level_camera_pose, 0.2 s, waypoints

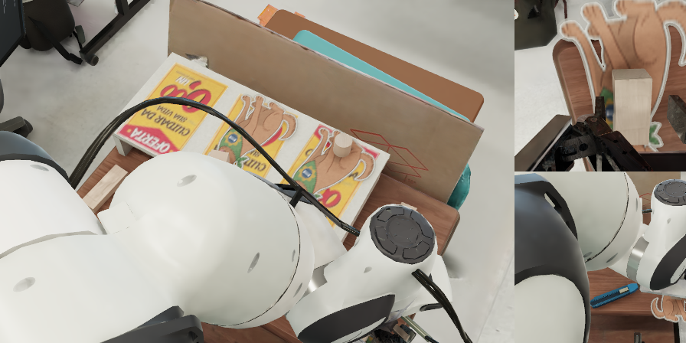R 155 925 278, 1 100 1, -75 0 66, 55. Camera 962, 0 86 51, 100 0 0
R539731319501600501425500566055

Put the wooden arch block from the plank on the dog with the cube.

R540734320501600501425500566056
